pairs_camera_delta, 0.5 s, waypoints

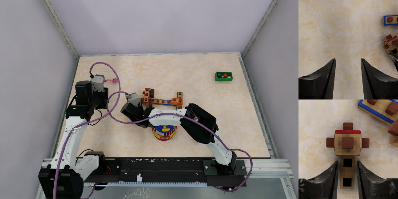R -74 91 1034, -24 -21 95, 93 -34 16, 31. L -231 2 914, 15 -33 93, 98 13 -11, 42. Camera 959, -4 -50 -87

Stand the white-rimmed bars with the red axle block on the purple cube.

R: position x=+17 y=-23 z=-44 rotation rx=-2.5 ry=+3.6 rz=-2.2 grip=-13 | L: position x=+0 y=+0 z=+0 grip=+1
